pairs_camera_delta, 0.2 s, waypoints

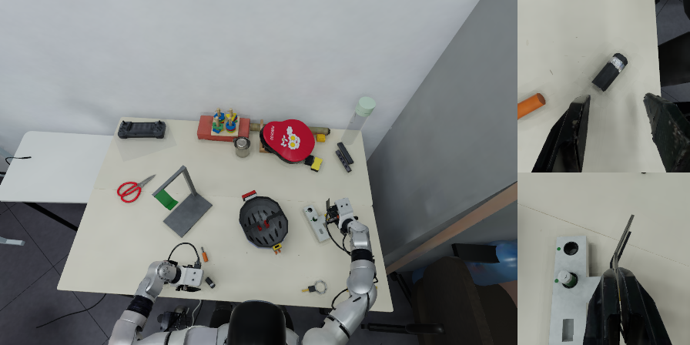R 278 149 1036, -29 -29 91, 93 -29 20, 3. L -206 377 941, 55 48 69, -13 86 -49, 42. Camera 1061, 2 -49 -87

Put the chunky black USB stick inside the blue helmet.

R: position x=+2 y=+2 z=+1 rotation rx=-0.3 ry=+0.5 rz=-0.6 grip=-3 | L: rotation rx=+0.1 ry=+0.1 rz=+0.0 grip=+1
